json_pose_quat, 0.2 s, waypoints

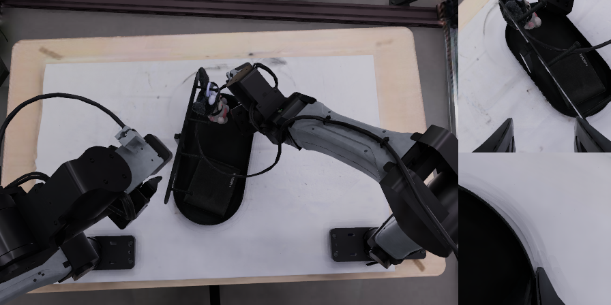R 306 -44 24, 39 21 -90, 47 -88 -1, 5. L 141 136 244, 41 -37 -83, -73 -68 -6, 45. Camera 60 6 799, 19 -1 -98, -3 -100 0
{"right": {"position": [0.306, -0.044, 0.024], "rotation": [0.058, -0.945, -0.235, -0.218], "gripper": 0.005}, "left": {"position": [0.141, 0.136, 0.244], "rotation": [0.087, 0.874, -0.392, 0.274], "gripper": 0.045}}

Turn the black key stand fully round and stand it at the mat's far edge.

{"right": {"position": [0.306, -0.044, 0.020], "rotation": [0.059, -0.945, -0.238, -0.218], "gripper": 0.000}, "left": {"position": [0.131, 0.125, 0.242], "rotation": [0.094, 0.917, -0.251, 0.296], "gripper": 0.046}}
